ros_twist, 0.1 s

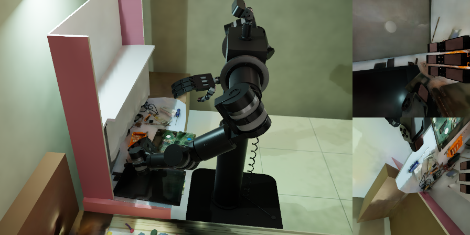R 274 -423 177, 31 67 -67, 94 -34 9, 117, tips -36 86 166, 67 209 226, 63 236 201, 63 256 169. L 546 113 28, -11 -30 -95, -70 70 -14, 51, tips -23 -99 155, -24 -151 165, -34 -171 140, -33 -189 112. Camera 117 1550 1361, 12 -82 -56, -99 -14 0

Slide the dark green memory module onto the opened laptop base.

right_twist: {linear: {x: 0.000, y: 0.000, z: 0.000}, angular: {x: 0.00, y: 0.00, z: 0.00}}
right_gripper: {position: 0.117}
right_thumb: {thumb_x: 0.000, thumb_y: 0.000, thumb_z: 0.000}
right_index: {index_x: 0.000, index_y: 0.000, index_z: 0.000}
right_middle: {middle_x: 0.000, middle_y: 0.000, middle_z: 0.000}
right_ring: {ring_x: 0.000, ring_y: 0.000, ring_z: 0.000}
left_twist: {linear: {x: -0.009, y: -0.005, z: 0.002}, angular: {x: 0.00, y: 0.00, z: 0.00}}
left_gripper: {position: 0.050}
left_thumb: {thumb_x: 0.000, thumb_y: 0.000, thumb_z: 0.000}
left_index: {index_x: 0.000, index_y: 0.000, index_z: 0.000}
left_middle: {middle_x: 0.000, middle_y: 0.000, middle_z: 0.000}
left_ring: {ring_x: 0.000, ring_y: 0.000, ring_z: 0.000}
